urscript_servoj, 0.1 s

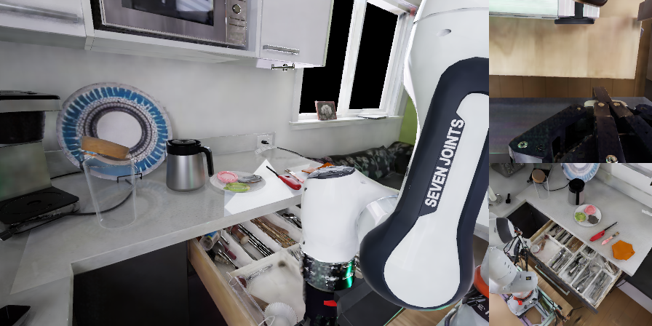R joints 48 5 13 -167 22 168 35, 152 265 -78, -13 -1 -99, -6 100 0, 0. Camera -33 553 378, 82 -48 -30, -49 -87 4
servoj([0.8400, 0.0892, 0.2199, -2.9227, 0.3868, 2.9350, 0.6062])
rq_move(255)

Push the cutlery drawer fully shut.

servoj([0.8419, 0.1032, 0.2283, -2.9138, 0.3975, 2.9375, 0.6007])
rq_move(254)
